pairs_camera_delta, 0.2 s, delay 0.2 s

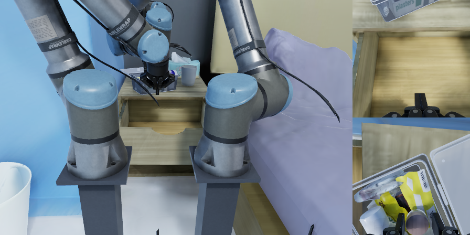R -146 -221 1210, 1 92 39, -16 -39 91, 37. L -73 -102 961, -7 59 81, 100 1 8, 0. Camera 376, 4 -92 -40

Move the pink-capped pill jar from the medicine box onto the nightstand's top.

R: position x=+1 y=+8 z=+3 rotation rx=-0.3 ry=-0.3 rz=-0.2 grip=-37 | L: position x=+0 y=+0 z=+0 rotation rx=+0.0 ry=+0.1 rz=+0.0 grip=-1
